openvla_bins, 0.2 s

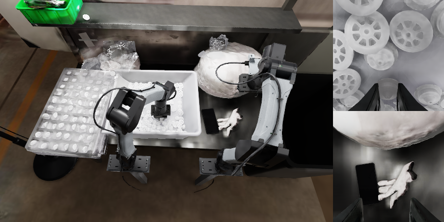R 331 -103 735, 1 4 100, 100 4 -1, 46. L -30 42 970, 0 56 83, 100 -1 1, 20. Camera 901, 0 -48 -88

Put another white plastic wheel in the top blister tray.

128 128 128 128 128 128 120 128 113 112 145 137 123 40
